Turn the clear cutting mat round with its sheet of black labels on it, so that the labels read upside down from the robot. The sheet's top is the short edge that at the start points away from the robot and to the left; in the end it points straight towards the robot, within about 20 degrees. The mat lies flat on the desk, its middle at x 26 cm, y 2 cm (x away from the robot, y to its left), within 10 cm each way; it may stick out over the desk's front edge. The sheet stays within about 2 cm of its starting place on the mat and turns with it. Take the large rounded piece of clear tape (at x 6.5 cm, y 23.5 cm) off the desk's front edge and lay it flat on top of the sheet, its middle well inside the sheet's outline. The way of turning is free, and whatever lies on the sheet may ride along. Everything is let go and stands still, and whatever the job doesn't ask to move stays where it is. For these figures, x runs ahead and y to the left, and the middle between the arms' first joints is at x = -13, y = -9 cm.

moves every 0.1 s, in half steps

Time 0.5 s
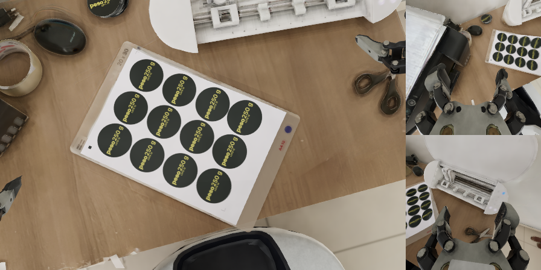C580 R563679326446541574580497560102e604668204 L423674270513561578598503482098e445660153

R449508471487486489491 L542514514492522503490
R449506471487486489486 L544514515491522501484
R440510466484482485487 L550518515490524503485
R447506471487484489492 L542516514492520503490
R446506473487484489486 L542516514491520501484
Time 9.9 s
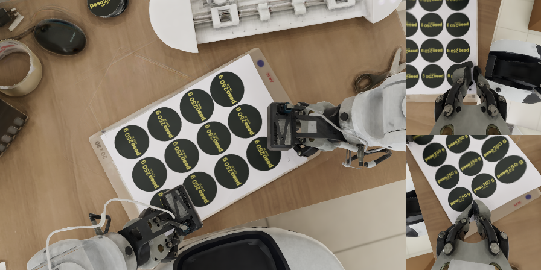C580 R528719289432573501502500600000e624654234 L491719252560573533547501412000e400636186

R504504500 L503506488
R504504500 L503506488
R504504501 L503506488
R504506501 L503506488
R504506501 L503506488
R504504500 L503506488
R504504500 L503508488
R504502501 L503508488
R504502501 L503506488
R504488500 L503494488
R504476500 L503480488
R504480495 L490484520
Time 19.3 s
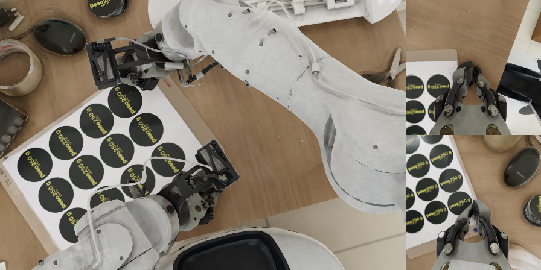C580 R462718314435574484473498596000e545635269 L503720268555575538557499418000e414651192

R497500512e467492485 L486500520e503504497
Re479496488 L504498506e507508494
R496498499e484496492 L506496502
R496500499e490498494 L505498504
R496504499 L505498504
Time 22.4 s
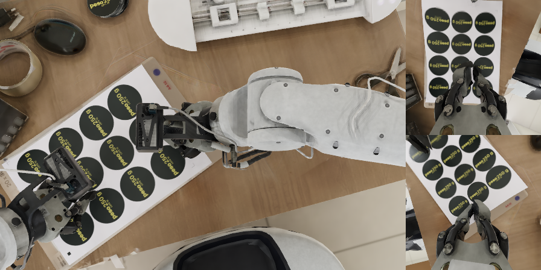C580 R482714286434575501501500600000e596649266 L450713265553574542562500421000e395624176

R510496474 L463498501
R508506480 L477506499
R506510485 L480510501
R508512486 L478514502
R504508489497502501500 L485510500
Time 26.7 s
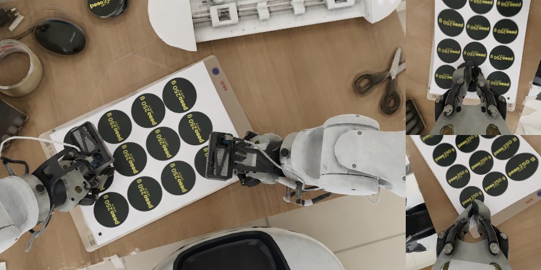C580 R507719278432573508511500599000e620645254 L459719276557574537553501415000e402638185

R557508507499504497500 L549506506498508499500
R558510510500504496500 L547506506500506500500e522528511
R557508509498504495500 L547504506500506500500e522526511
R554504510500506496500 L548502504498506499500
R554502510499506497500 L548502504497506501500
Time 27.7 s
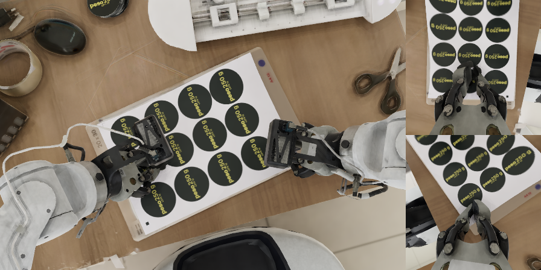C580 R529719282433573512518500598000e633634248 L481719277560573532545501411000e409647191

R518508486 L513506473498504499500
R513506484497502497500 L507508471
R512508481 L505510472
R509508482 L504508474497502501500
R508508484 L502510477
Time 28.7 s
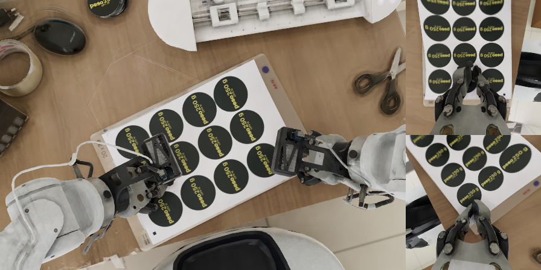C580 R531719279433573514520499598000e635632246 L484719271561573530543501410000e408646187

R508510486 L500512483
R505510487 L500512485
R505508487 L500510485
R505508487 L500510485
R504510489 L499512487
R506510490 L500510489
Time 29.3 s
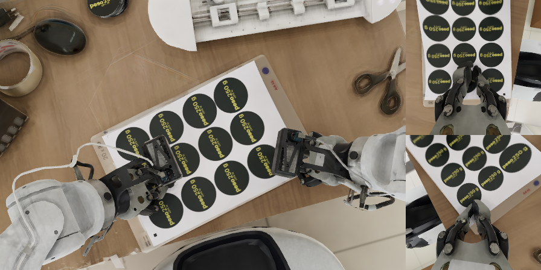C580 R531719278433573514520500598000e636632246 L484719270562573530543501410000e408646187

R506510490 L500510489
R504510489 L498510489
R504510489 L498510489
R506510490 L500508489
R506510490 L500508489
R506510490 L500498489
R504510489 L499486491
R504508489 L478482517499504502500
R506508490 L460480547502508501500
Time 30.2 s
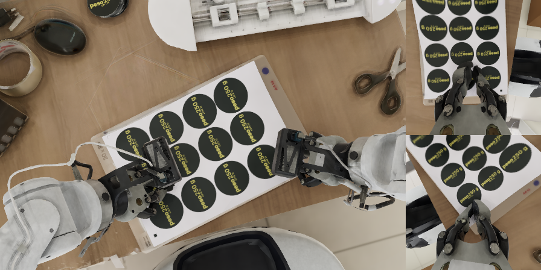C580 R531719278433573514520500598000e636632246 L482718270562574526540499408000e407645188

R506508490 L452484556
R505508491 L456490558502504501500
R505510491 L457494554500506500500
R505510491 L459496557502504501500
R505510491 L472496538
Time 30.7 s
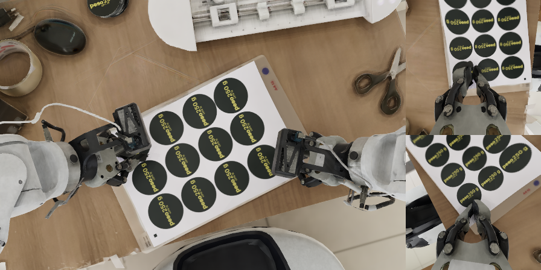C580 R531719278433573514520500598000e636632246 L472717282563574523535500406000e407644197

R505510491 L479502531502502501500e495484530
R505510491 L481506527e494482532
R505510491 L477508525
R505510491 L481506521500502500500
R505510491 L489504517
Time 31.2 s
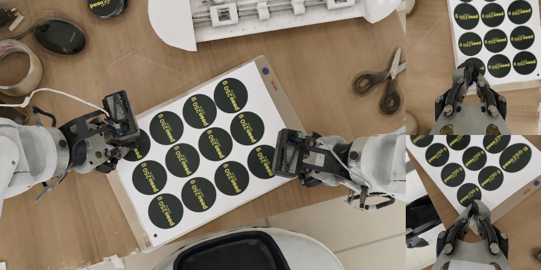C580 R531719278433573514520500598000e636632246 L468718287564574522533500406000e407641202

R505510491 L490504515e494484521
R505510491 L491504512e491478522
R505510491 L487502512
R505510491 L487502512501502503500
R505508491 L491502512
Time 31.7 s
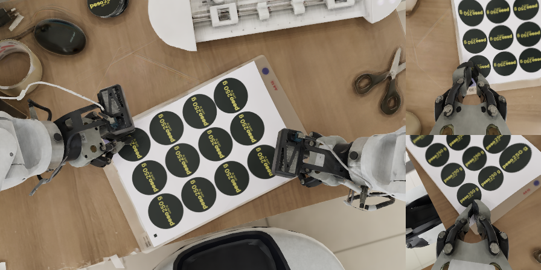C580 R531719278433573514520500598000e636632246 L466719289564574522532500405000e407639206

R505508491 L496502509
R505508491 L496502505e496490509
R505508491 L497502503e495488509
R505506491 L495502502
R505506491 L495500502
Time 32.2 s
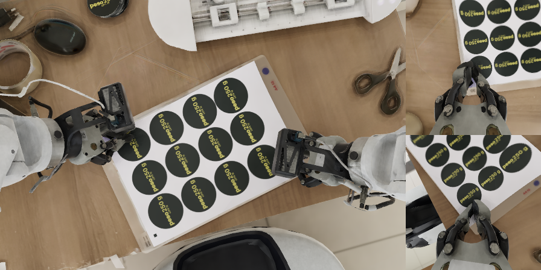C580 R531719278433573514520500598000e636632246 L466719290564574522532500405000e407638208

R505506491 L496500500
R505508491
R505508493
R505508493
R505508493
R505508493
R505508493 L500502500
R505508493 L500504500
R505510493
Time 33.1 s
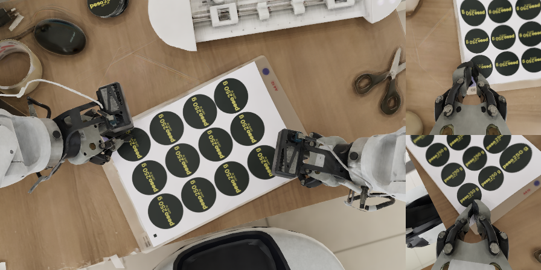C580 R531719278433573514520500598000e636632246 L465719290564574522532500405000e406638208

R505510493 L500504500
R507508492499498497500 L502504494500498500500
R510506491499496497500 L503504486500496500500
R514506491499492497500 L508504473500494500500e483484483
R518506492499490497500 L511504461498492499500e479482477
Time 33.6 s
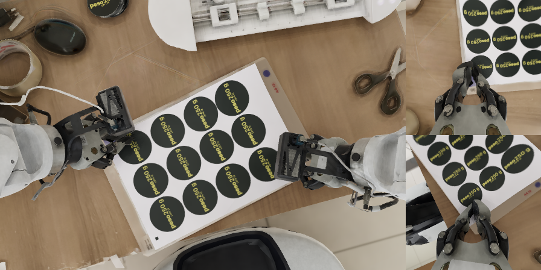C580 R532719277433573511516500599000e636631246 L466719288563574526537501407000e404636205

R518506498499490497500 L511506455497492501500
R516506504499492497500 L511506455498492499500
R513506510501492498500 L512504453498492499500
R513506511501492498500 L510506452496492499500
R513504516501492496500 L510506452496492499500
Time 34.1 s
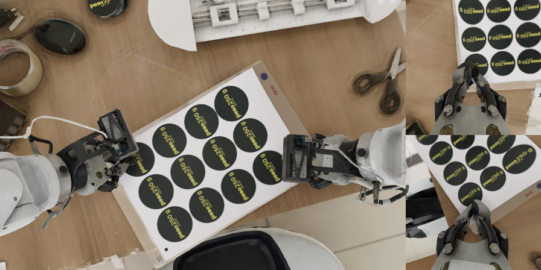C580 R534719276432573503507502600000e636630246 L467719279560574531545501411000e400634197

R510504519503492497500 L509506454498492499500
R508502523503492497500 L512508453498492499500
R508500524503492499500 L513506451496492499500
R506500528503492499500 L515506450496492499500
R504502529503492499500 L514506452498492499500
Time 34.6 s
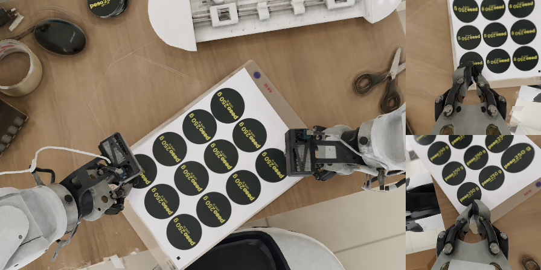C580 R535719279432574497498502600000e635631248 L469719271557573537553502415000e398631190

R501500530503492499500 L519506452496492499500
R499498530503492499500 L521506452496492499500
R498498532503490499500 L523506453496492499500
R496498533503490499500 L524506454496492499500
R496498537504490500500 L526506454496490499500e503506471
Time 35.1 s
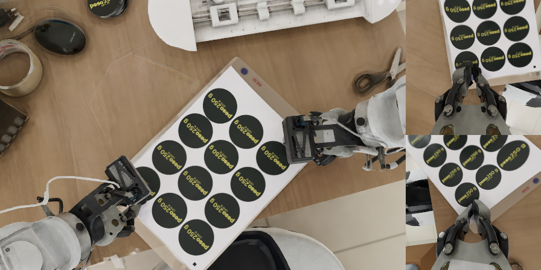C580 R534719284433574491488502599000e632632251 L472719262553574542561502420000e397630184

R495500535504490500500 L527506459496490499500e505508472
R496502526 L521506469497494497500
R496500522502496501500 L521502474498496499500
R499500519500494500500 L519502478498496499500
R498500521 L522504476
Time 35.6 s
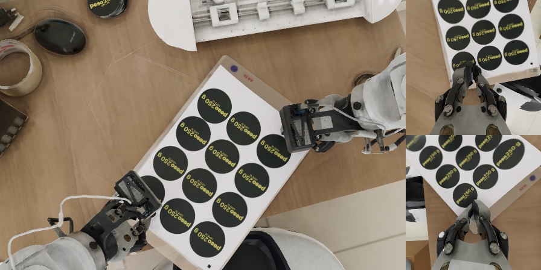C580 R534719288434574487482501598000e629634254 L476719258550574545565502424000e398631180

R498498521503498499500 L518504481496496499500
R500498515 L515502484
R500500517502496501500 L517502483499498497500
R499502514 L516504487
R499502519503498499500 L517504485499498497500
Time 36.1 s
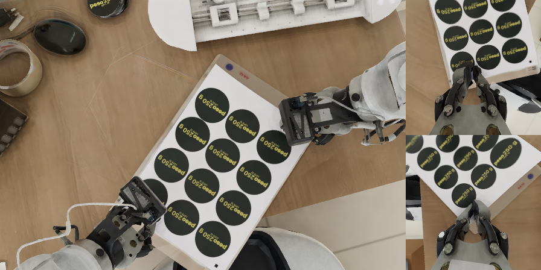C580 R533719291434574485479501598000e627635256 L477719256549573547568502427000e398632179

R500500511 L514502486
R501500509 L513502488
R500502504 L510504491
R500502504 L507502494
R500502504 L507502494
R500502504 L507502494
R500502504 L507502494
R500502504 L507502494
R500502504 L507502494
R500502504 L507502494
R500500504 L507502494
R500500504 L507502494
R500500504 L507490494
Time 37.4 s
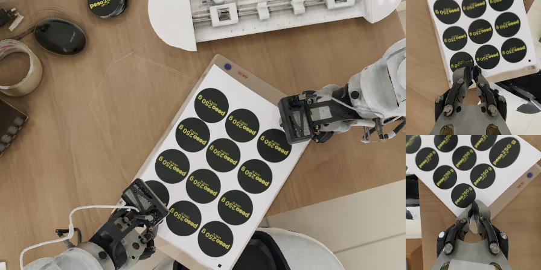C580 R533719291435574485478501598000e627635256 L478719255549574547568501427000e398632179

R500498504 L507480494
R500500504 L502476518498512499500
L498476544500524500500
L490480563504528500500
R501502503 L491488557504524500500
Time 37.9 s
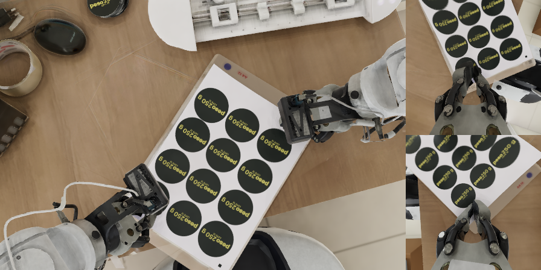C580 R533719292435574485478501598000e627635256 L478716260556575536555499416000e398631184

R501504503 L493494545503518499500
L497500535503512499500
L500504528503508499500
L500506522503508499500
R502502501 L502504518503506499500
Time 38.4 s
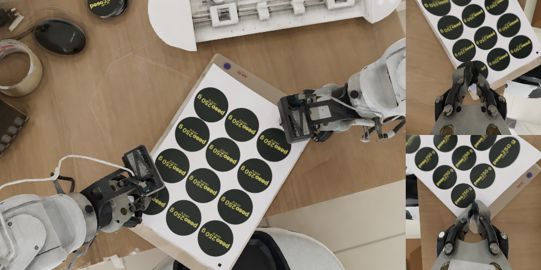C580 R533719292435574485478500598000e627635256 L477717266559574531546500411000e399633189

R502500501 L502504516501506498500
L503502514501506498500
L502502516
L503504514503504499500
L505500510
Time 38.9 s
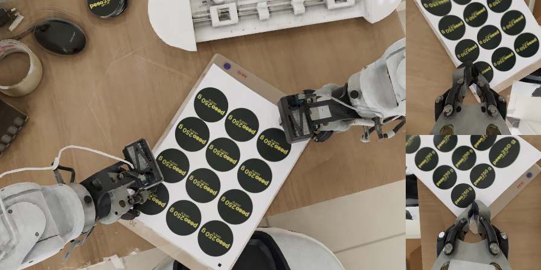C580 R533719292435574485478500598000e627635256 L476719269560574529543500410000e400635192

L504498506
L505496504
L506496502
L506496502
L506496502
L503498503
hold
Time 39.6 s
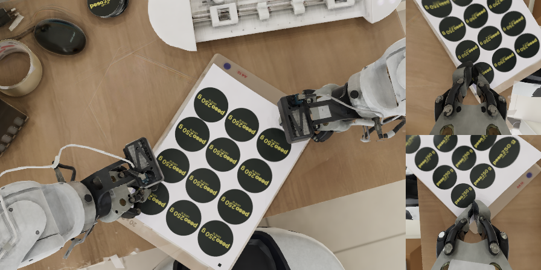C580 R533719292435574485478500598000e627635256 L477719269561574529542500409000e400635192

hold
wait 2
L500504500
L500508500
L500510500
R501502503 L505508491
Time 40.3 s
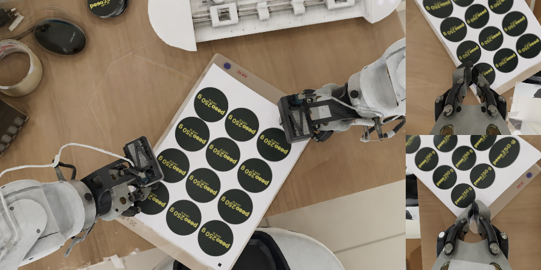C580 R533719292435574485478500598000e626635257 L477719270561573530543501409000e401635192

L508508486
R500502506 L515506474497498501500
R500502511500498500500 L521508463496496500500
R496500516e488492519 L524508460496496499500
R495500519e487490523 L524510460496496499500
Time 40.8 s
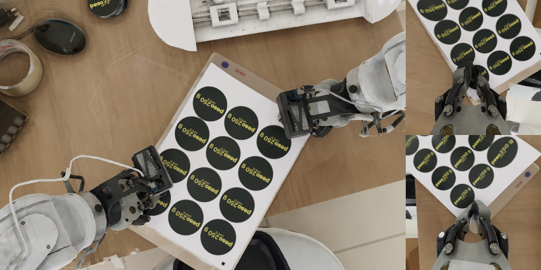C580 R533719294435574485478500597000e625635258 L481719266560573532546502411000e401636190

R491500524500498500500 L523508462496494500500
R485500528 L525508463496494500500
R480500529500498500500 L525508465
R478502528 L522508470497496501500
R475502527 L518508475497494501500
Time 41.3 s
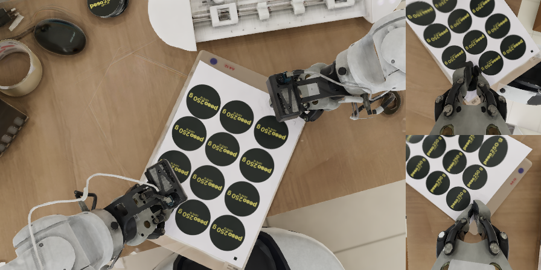C580 R529719301435574484476500597000e619635263 L486719261558573536551502414000e401637187

R472498523500498500500e470494527 L519506473
R470496521e469490529 L516506476496498500500
R471498519 L512506479496496500500
R469500518499498502500 L512506481498496499500
R468504515 L509508482498496499500
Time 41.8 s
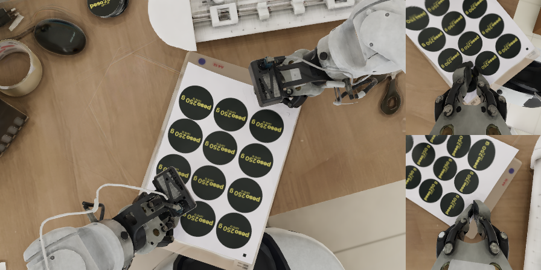C580 R522719306435574483475500597000e612635269 L488719259557573538554502416000e402638186

R466506515500498500500 L509510482496496499500
R464502510e465494525 L507508481496496500500
R464500505500496500500e467488524 L506506479496496500500
R465502501 L504506478496496500500e504504484
R464502503 L501508481497496501500
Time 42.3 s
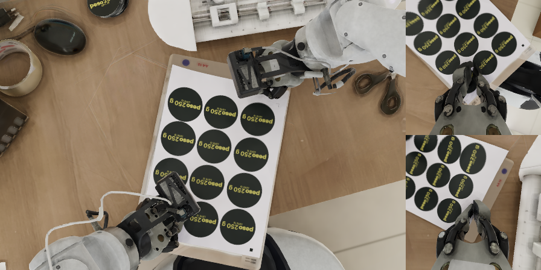C580 R514719310436574483474500596000e604634273 L490719257555573540557501418000e402638184

R463504503 L498508484498496499500
R461502500 L498506484498496499500
R463502496497496501500e464494516 L496508483497496501500
R462502494e463490518 L498508484497496501500
R463504496 L496508483496496500500
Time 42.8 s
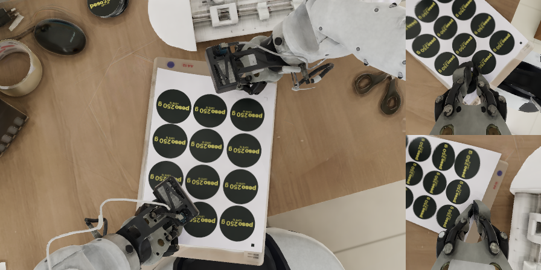C580 R505719311435574482473500596000e596634276 L489719256554573542560501420000e402638182

R464504494 L497508481496496500500
R464502492 L497508481497494501500
R462500492498496499500 L497508481
R463500490 L499506480496496500500
R474500490 L500506485
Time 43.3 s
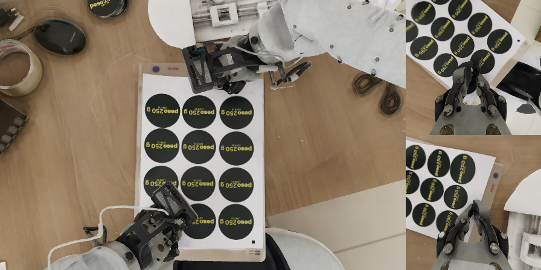C580 R497719311436575481471500596000e589634278 L489719254552573544563501423000e402638180

R481502493e484488509 L500508485
R483504495e481488510 L499508487
R483506493 L499508487497498501500
R484506492 L499508487
R488502491 L499508487
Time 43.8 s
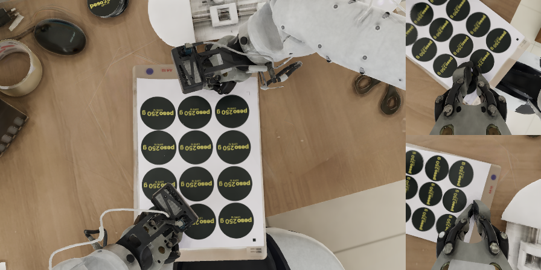C580 R493719311436574481471500596000e585633279 L489719253552573545564501424000e402638180

R489502489 L499508487497498501500
R487502490500496500500 L499506487
R485502490e484490507 L500508485
R491502490e489490506 L499508487
R499502491 L498508489
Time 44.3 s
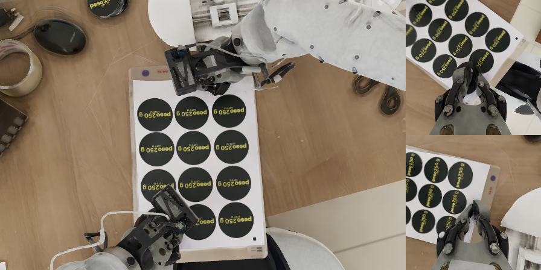C580 R491719311436574481470499595000e583632280 L489719253551573545565501424000e402638179

R498504493 L498508489
R498504493 L498508489
R498504493 L498508489
R500504494 L497508490
R500504494 L497508490
R500506494 L498508489
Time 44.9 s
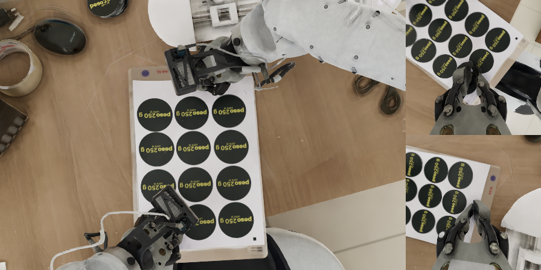C580 R491719311436574480470499595000e582632280 L489719253551573545565501424000e402638179

R500506494 L498508489
R500506494 L497508490
R501506492 L497508490
R501506492 L498508489
R493506491 L499508491496498500500
R485506490 L499508491
R474504485 L499508491497494501500
R469502481 L501508492497494501500
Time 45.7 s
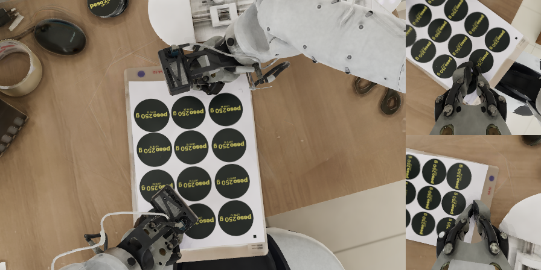C580 R488719311436575481470499595000e580632280 L489719253550573547567501426000e402638179

R464504477 L502508490496494500500
R462508481 L501508492496494500500
R464508482 L503508493497494501500
R467506481 L503508493
R478508481 L502506490496498499500
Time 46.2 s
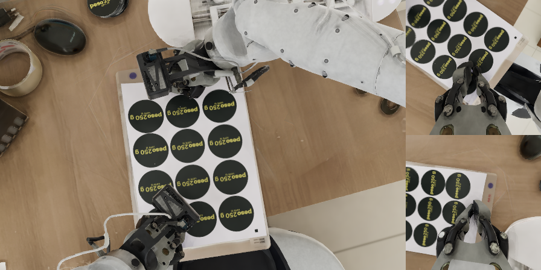C580 R480719309436575481470499596000e574633279 L489719253548573549570501429000e403639179

R480508479 L501506492496496499500
R482510480e481498499 L501508492
R482508480e480496501 L501508492
R486508482 L498508493497498501500
R490504481 L498506493
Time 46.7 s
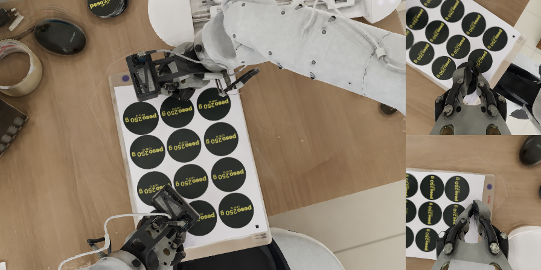C580 R476719309436574481471499596000e570632279 L490719253547573550572501430000e403639178

R490500481 L499504491
R488500480 L499504491497498501500
R485500483 L500504494
R488500487 L500504496
R495502492 L500504496
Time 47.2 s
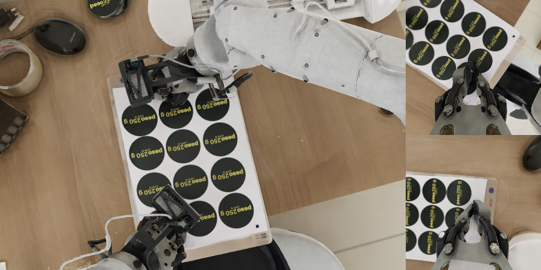C580 R474719307436575480470499595000e569632279 L490719253547573550572501431000e403640178

R498504495 L500506496
R498508495 L500506496
R500508496 L500506496
R500508494e501494503 L500506496
R503506493e503494503 L500504496
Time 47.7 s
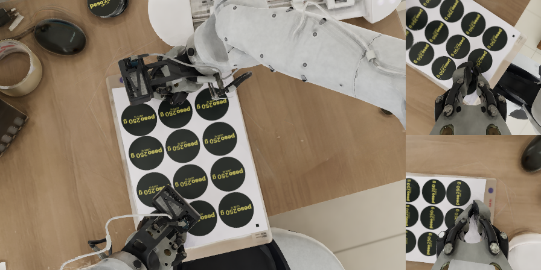C580 R474719307436574480470500595000e568632279 L490719253547573550572501431000e403640178

R503504493 L500504496
R503504493 L500504496
R503504493 L500504496
R503504493 L500504496
R503504493 L500504496
R503506493 L500504496
R502486494 L500484496
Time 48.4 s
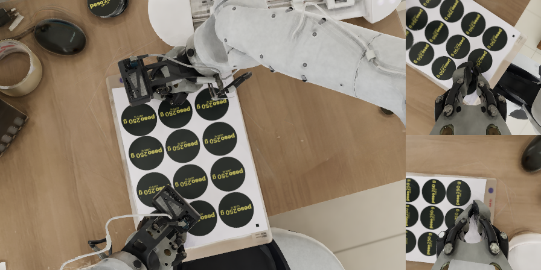C580 R474719307436574480470499595000e568632279 L490719253547573550572501431000e403640178

R502466494 L500464496
R504434495 L475430497499500502514
R504412495 L451410498499500504508
R515412495500504504514 L435430492496508511508
R521422495500506504506 L436456483493514517500
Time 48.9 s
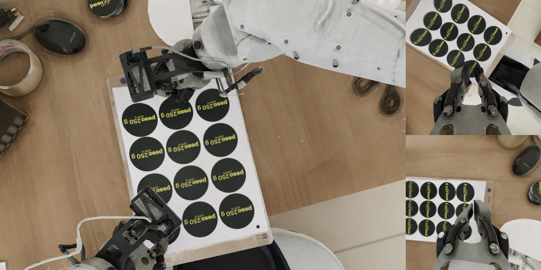C580 R478705305437575481472500596005e580624283 L481705249544578544570501428009e396627176

R520444497 L445476487494512515500
R532452500499512504513 L448486484492514516505
R551458503499520504517 L442494477488516521500
R545468500501514503512 L454494486493512517500
R545474500500516504519e567500483 L455494489493512517500
